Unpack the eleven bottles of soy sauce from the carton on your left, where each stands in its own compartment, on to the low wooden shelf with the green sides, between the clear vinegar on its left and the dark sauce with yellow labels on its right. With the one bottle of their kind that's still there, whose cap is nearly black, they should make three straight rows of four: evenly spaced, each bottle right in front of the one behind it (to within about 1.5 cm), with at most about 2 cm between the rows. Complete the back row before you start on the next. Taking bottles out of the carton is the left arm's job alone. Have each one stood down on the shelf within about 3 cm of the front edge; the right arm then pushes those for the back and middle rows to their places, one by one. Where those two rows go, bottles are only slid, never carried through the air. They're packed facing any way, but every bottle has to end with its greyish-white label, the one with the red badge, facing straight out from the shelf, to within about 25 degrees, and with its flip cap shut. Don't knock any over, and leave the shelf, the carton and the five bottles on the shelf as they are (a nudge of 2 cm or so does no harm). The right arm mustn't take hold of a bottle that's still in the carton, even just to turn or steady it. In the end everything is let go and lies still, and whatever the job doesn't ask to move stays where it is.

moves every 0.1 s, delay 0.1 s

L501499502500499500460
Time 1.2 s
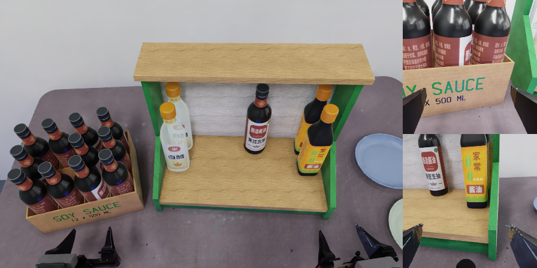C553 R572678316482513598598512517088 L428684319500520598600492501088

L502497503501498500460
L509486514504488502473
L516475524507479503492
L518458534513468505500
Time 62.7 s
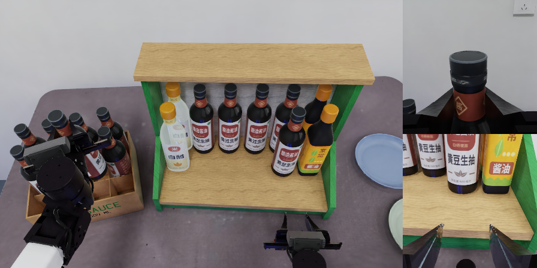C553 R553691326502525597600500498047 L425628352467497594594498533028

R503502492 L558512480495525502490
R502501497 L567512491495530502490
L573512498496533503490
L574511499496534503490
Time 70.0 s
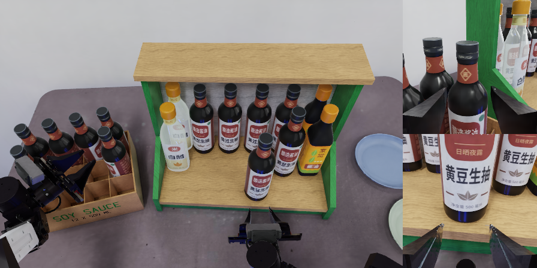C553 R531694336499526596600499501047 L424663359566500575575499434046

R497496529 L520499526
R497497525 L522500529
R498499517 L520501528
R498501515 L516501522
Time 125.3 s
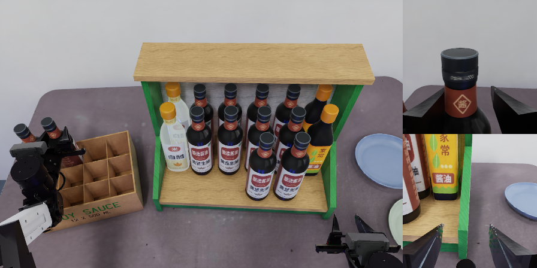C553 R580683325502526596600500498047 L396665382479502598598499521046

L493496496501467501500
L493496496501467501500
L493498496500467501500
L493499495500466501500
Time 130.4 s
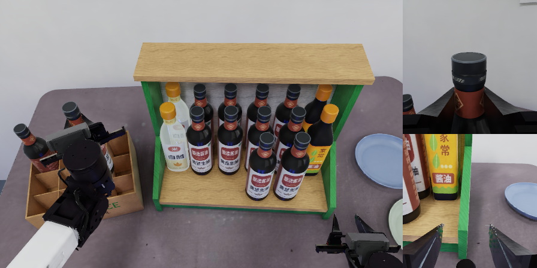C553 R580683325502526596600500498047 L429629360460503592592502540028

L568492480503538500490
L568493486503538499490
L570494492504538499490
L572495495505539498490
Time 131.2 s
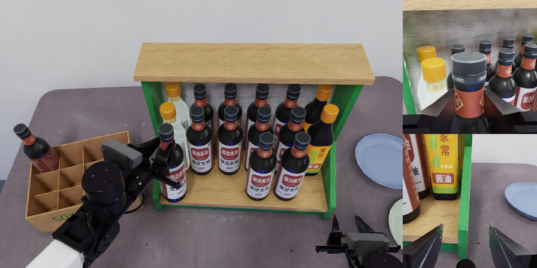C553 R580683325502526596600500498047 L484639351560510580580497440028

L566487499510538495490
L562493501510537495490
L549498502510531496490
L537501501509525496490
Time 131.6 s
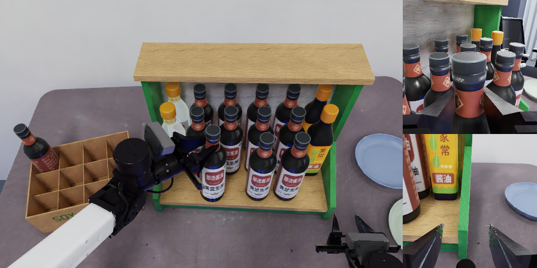C553 R580683325502526596600500498047 L507643352589507546546495411027

L522498500508516496490
L512496499508509496490
L505494499508504497490
L503495500507502497490
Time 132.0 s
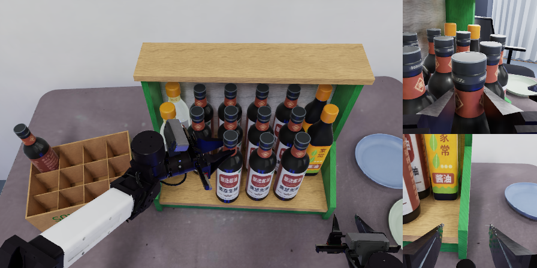C553 R580683325502526596600500498047 L512647352594504534534496406027

L502498499506502497490
L502502499505502498490
L501499498505501498490
L501498499504501499490
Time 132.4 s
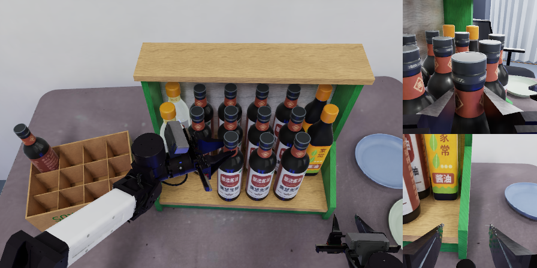C553 R580683325502526596600500498047 L513648352595502533533498405027

hold
hold
hold
hold
hold
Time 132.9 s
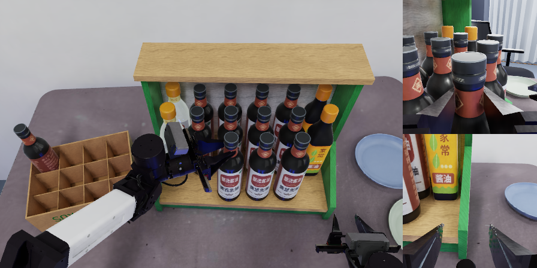C553 R580683325502526596600500498047 L513648352595501532532499405027

hold
hold
hold
L500499500501499499520
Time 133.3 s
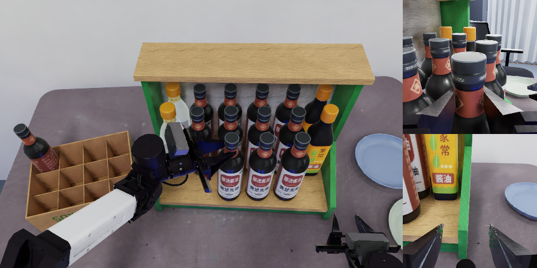C553 R580683325502526596600500498047 L513648352595501531531500405027

L500498500500499499520
L499503500498500500513
L500527500489500505500
L486530496488500505500
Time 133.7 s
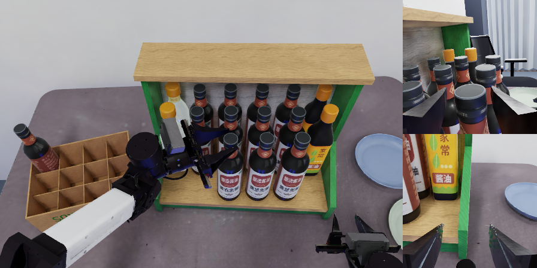C553 R580683325502526596600500498047 L513641351595493532532508406046

L472519491491500504500
L452514488492494502500
L441515487492489502500
L435519497492477501500
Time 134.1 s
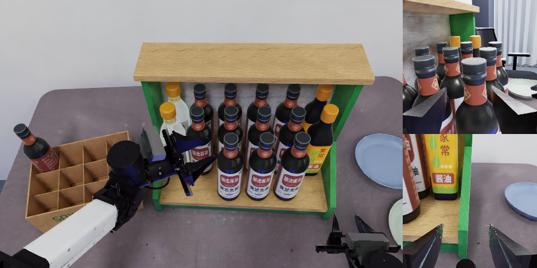C553 R580683325502526596600500498047 L495644348591496541541504409046

L435521505493468500500
L434523513493460500500
L433522515494458499500
L431523515494457499500
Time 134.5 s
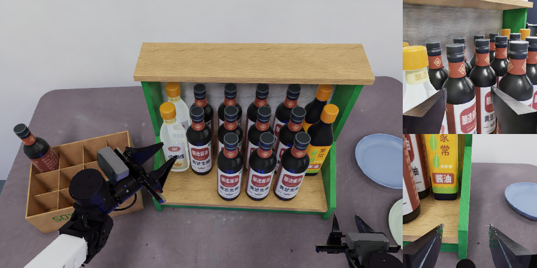C553 R580683325502526596600500498047 L471647351564496577577502436046

L430524515494457499500
L429524513494457499500
L428524512494456499500
L428523510495456499500
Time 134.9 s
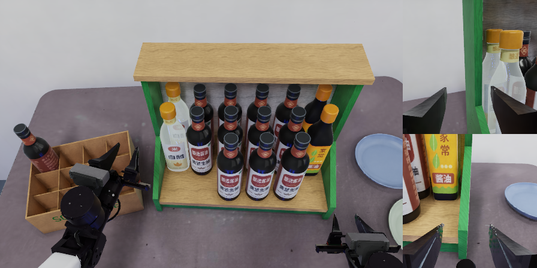C553 R580683325502526596600500498047 L445652358513496599599500487046

L428524509495457499500
L428524508495457499500
L429521507496457499500
L430520505496457499500
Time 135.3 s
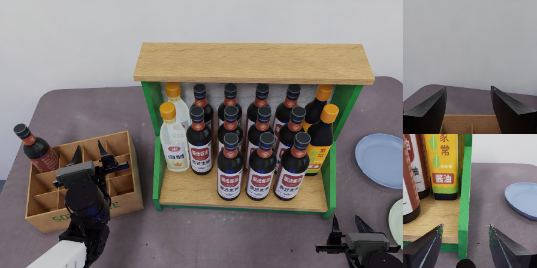C553 R580683325502526596600500498047 L419656363458497591591499542046

L431521504496457499500
L439520502496462499500
L448519501495467499500
L468515499495479499500
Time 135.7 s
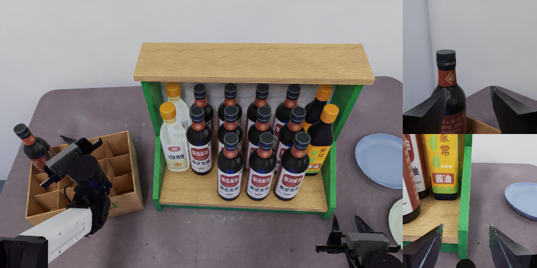C553 R580683325502526596600500498047 L396660367420497560560497580046

L485514497495490499500
L495513498494497499500
L498513499494499499500
L499513499494499500500
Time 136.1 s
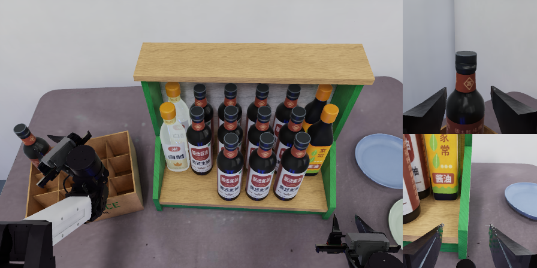C553 R580683325502526596600500498047 L392660367415498553553496585046

L499512499494499500500
L499512499494499500500
L499512499494500500500
L500510499495500500500
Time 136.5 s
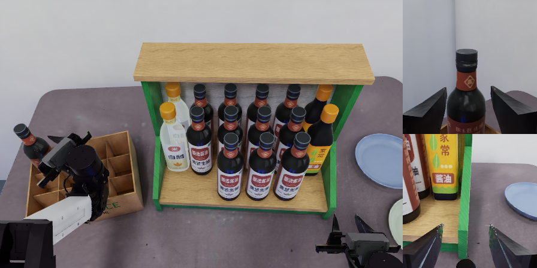C553 R580683325502526596600500498047 L392661366415499552552498585046

L500506500497500500500
L500503500
hold
hold
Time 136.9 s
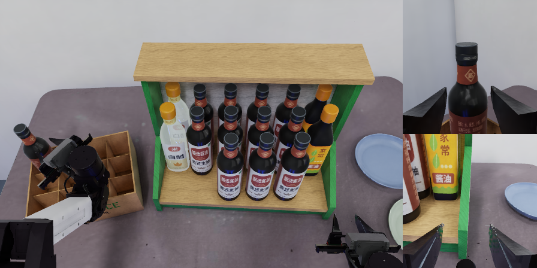C553 R580683325502526596600500498047 L392663366415500552552500585046

hold
L497500502
L495500504500499500500
L484500511500496500500
L474500517500494500500
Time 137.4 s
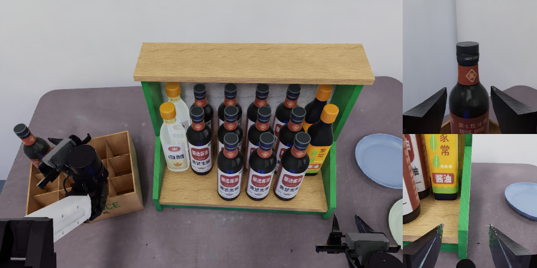C553 R580683325502526596600500498047 L389663368413500550550501587046

L470501518500494500500
L472501517500495500500
L478500514
L483500510
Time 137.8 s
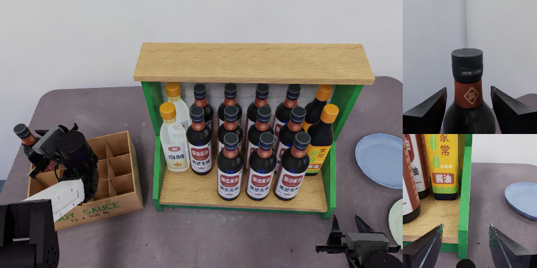C553 R580683325502526596600500498047 L378664374410500543543501590046

L492500506500501499464
L498500503500501499464
L501500502501501500477
L501500502501502500483
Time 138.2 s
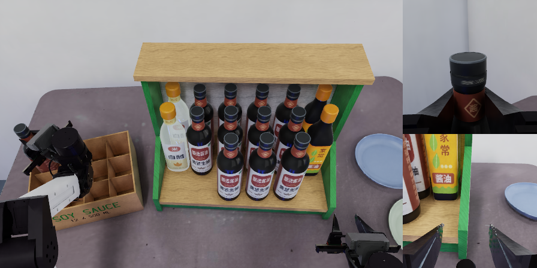C553 R580683325502526596600500498047 L376664375410501543543502590028

L501499502501502500483
L501500503501502500483
L502500503501504500490
L502499503501507500490
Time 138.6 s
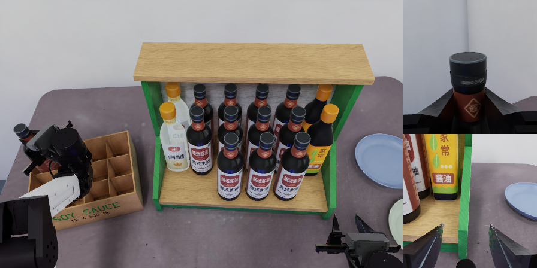C553 R580683325502526596600500498047 L376664375410500543543501590027

L502500504500517500490
L503500504500525500490
L504500505500530500490
L505500505500531500490
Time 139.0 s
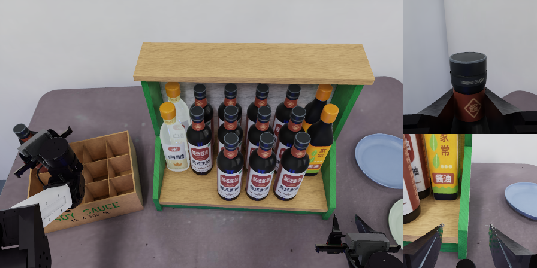C553 R580683325502526596600500498047 L376664376422501562562501578027

L506500505501533500490
L507500505501533499490
L509500505500534499490
L510500505500534499490
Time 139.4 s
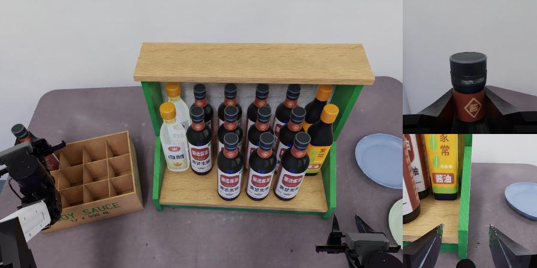C553 R580683325502526596600500498047 L376664377457501590590501543027

L511500504500534499490
L511500504500534499490
L512500503500534499490
L512500502500534499490
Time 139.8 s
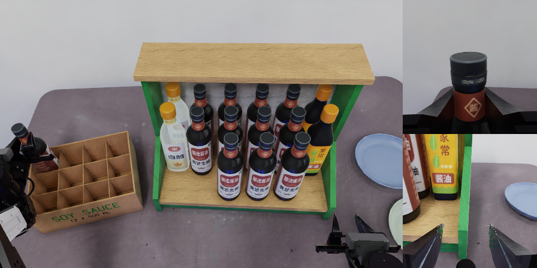C553 R580683325502526596600500498047 L376664377496501600600500504027

L511500501500529499490
L511500500500524499490
L509500499500514499520
L508500499500508498520
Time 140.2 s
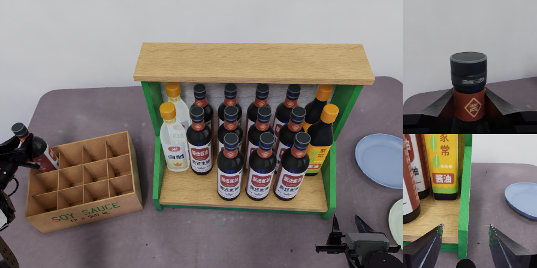C553 R580683325502526596600500498047 L378664377524500597597500476032

L505500501500503499514
L501500502
L500499502500499500500
L500499501500497500500
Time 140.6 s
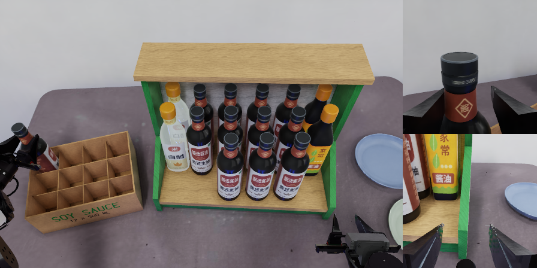C553 R580683325502526596600500498047 L379664377528500596596498472046

L498500501500487500500
L497500501500479500500
L496498501500472501500
L494498499500469501500
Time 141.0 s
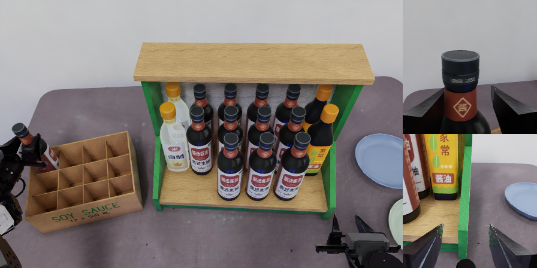C553 R580683325502526596600500498047 L379664378506501600600497494046

L493498498500467501500
L492498498500467502500
L492498497500466502500
L492498496500466501500
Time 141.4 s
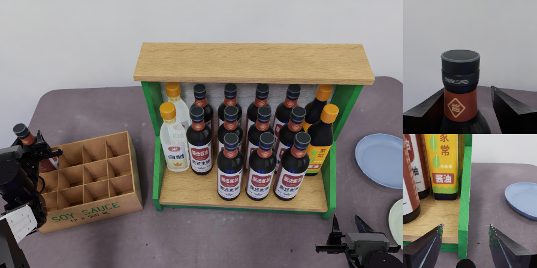C553 R580683325502526596600500498047 L379665378465502594594499535046

L492498494500466501500
L492498494500466501500
L493499494500466501500
L494500493499467500500
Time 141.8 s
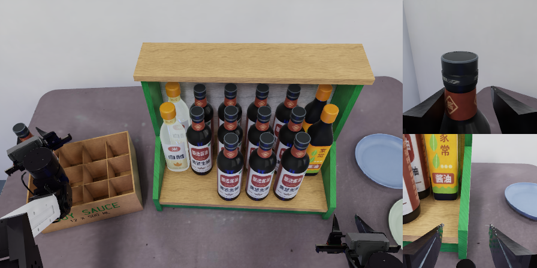C553 R580683325502526596600500498047 L377664378434501575575499566046

L495500492499470500500
L495501492499473500500
L496502494499483500500
L498502495499491500500
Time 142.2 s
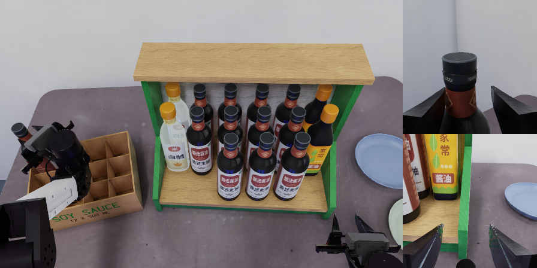C553 R580683325502526596600500498047 L377664377412501547547500588046

L498500496499496500463
L498500497499498500463
L500501501499501500477
L501501502499502500482
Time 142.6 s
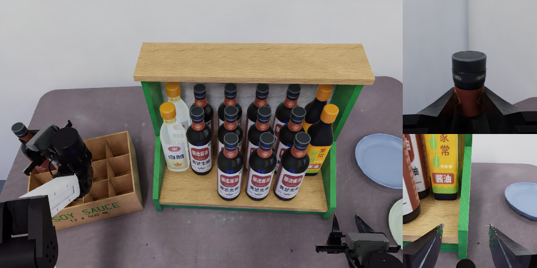C553 R580683325502526596600500498047 L376664375409501543543500591028

L501499502499502500483
L501498502500502501483
L501486502502501501490
L501475502504501501490
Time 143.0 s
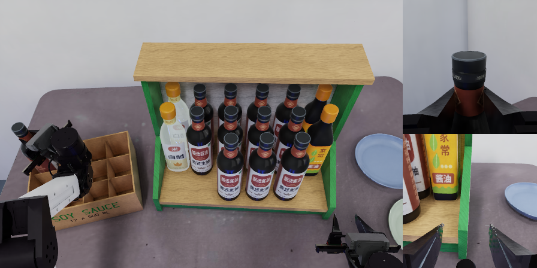C553 R580683325502526596600500498047 L376664376410501543543500590027

L501457501504501501490
L500439498507499502490
L498423495510497502490
L496411492513495502490
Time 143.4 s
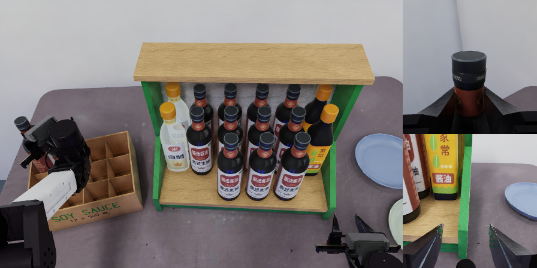C553 R580683325502526596600500498047 L377656379412507548548508587027

L495419490512495502490
L495432489511495502490
L495451489510495502490
L495462489511495502490
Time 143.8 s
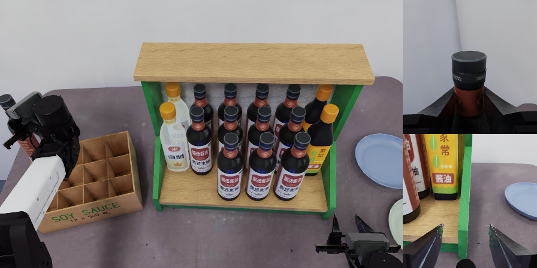C553 R580683325502526596600500498047 L377641379412507548548509587027

L495464489512495502490
L495463489514495503490
L495462489515495503490
L495462489515495503490
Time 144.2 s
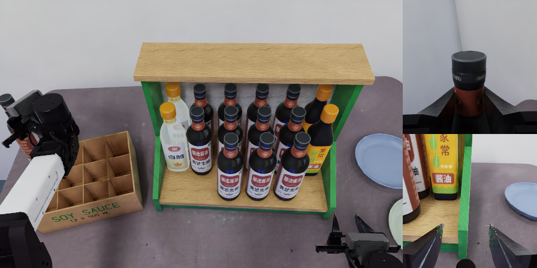C553 R580683325502526596600500498047 L377642379413508548548510587027

L495463489514495503490
L496467489513495502490
L497477492510497502490
L499489497505499501490
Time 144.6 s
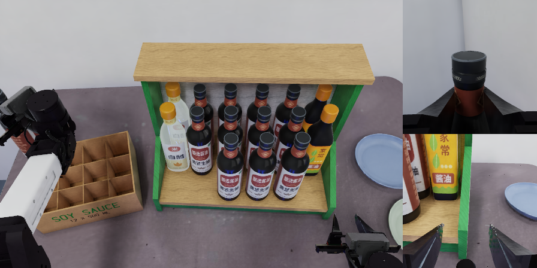C553 R580683325502526596600500498047 L376633376410501544544501590027

L501498502
L501500502
L501500502
L501501502
hold
L502500501
L502500500
L511500497500505500490
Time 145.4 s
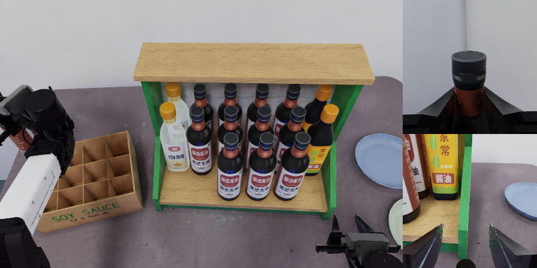C553 R580683325502526596600500498047 L376632376410500544544501590027

L519499493500508500490
L537497487500516500490
L550495483501524500490
L560494481501531500490
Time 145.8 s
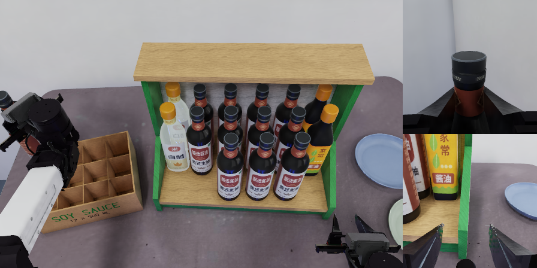C553 R580683325502526596600500498047 L385632372417501556556502583027

L564495481501535500490
L564497480501536500490
L565497480501537500490
L566496480501538500490
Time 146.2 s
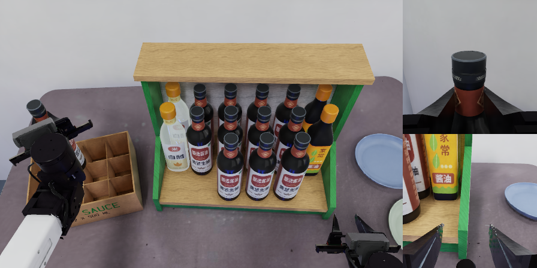C553 R580683325502526596600500498047 L412631362455502589589501545027

L567494480501538500490
L567494480502538500490
L568494479502539500490
L569495483503539500490
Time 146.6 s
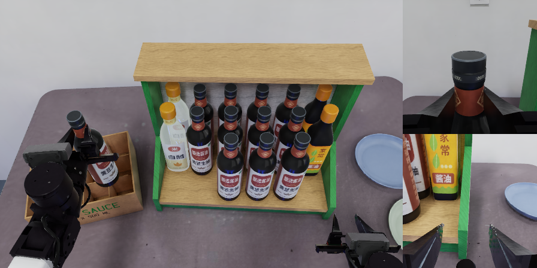C553 R580683325502526596600500498047 L437630353503504600600500497027

L570494486503539500490
L571495491504539500490
L572495494504538499490
L570496498505538499490
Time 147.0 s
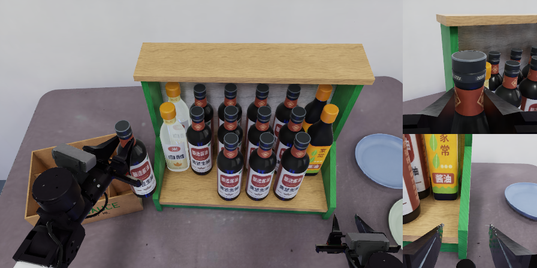C553 R580683325502526596600500498047 L463634349551507586586497449027

L568496500507538498490
L559502505508535498490
L551510508507533499490
L535514508506525499490
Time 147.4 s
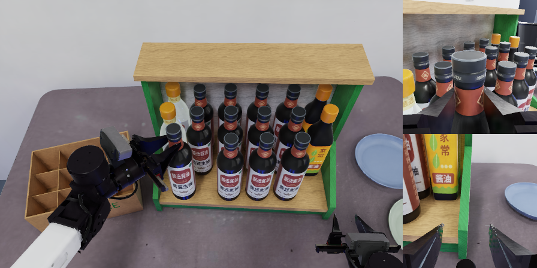C553 R580683325502526596600500498047 L487639351584505555555496416027

L524514506506518499490
L513509503505510499490
L506505501505505499490
L503504499504503499490
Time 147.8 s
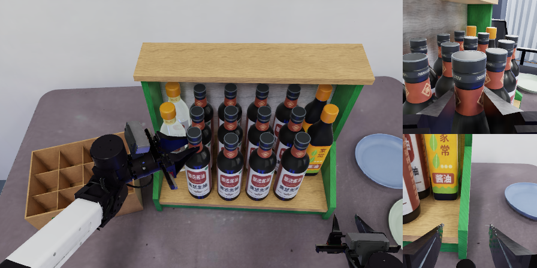C553 R580683325502526596600500498047 L492645353591503542542497409027

L502507498503502499490
L501510498
L501509498
L501504498
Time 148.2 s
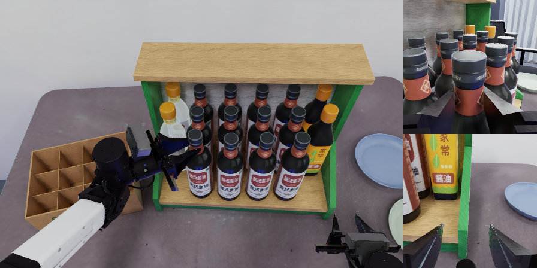C553 R580683325502526596600500498047 L493648353591502542542498409027

L501501498
L501500497
L501501497
L501501498
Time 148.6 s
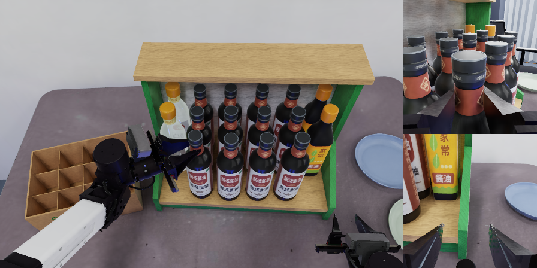C553 R580683325502526596600500498047 L493648353591502542542499409027

L501500498
hold
hold
hold
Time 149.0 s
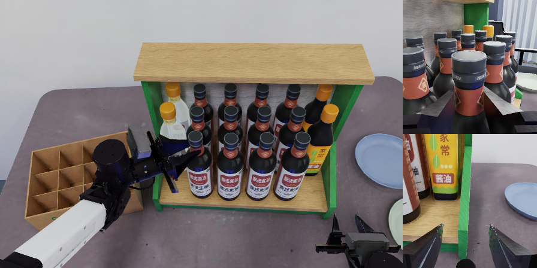C553 R580683325502526596600500498047 L493648353591501541541500409027

hold
hold
hold
L500502500500500500520
L500504500500500500520
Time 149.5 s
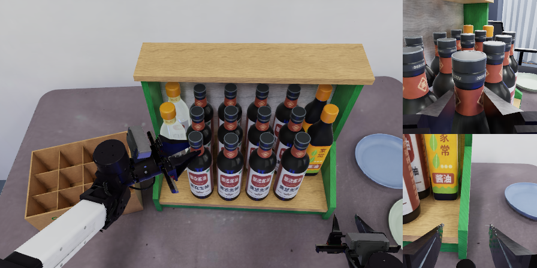C553 R580683325502526596600500498047 L493647353591500541541500409030

L499506500499500501513
L498528501489500503500
L485533496486499504500
L472533490485499503500
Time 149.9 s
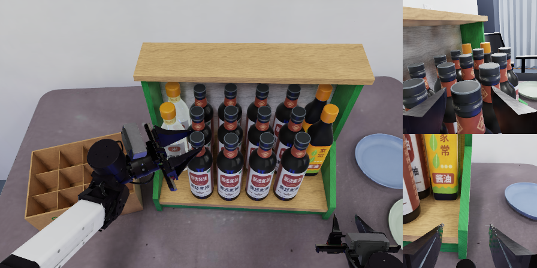C553 R580683325502526596600500498047 L491640351592492540540510409046

L462529478485493502500
L458528468485489502500
L469524464485480501500
L481525465484474500500
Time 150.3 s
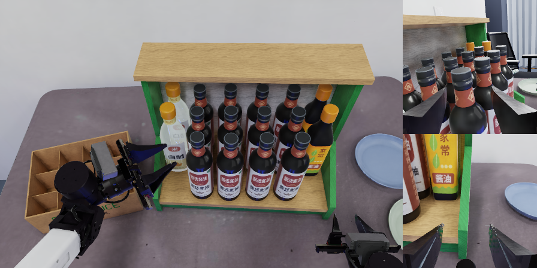C553 R580683325502526596600500498047 L477638338586491550551510415046

L489529480483478500500
L491535495483485502500
L495540504482492503500
L497538505484496503500
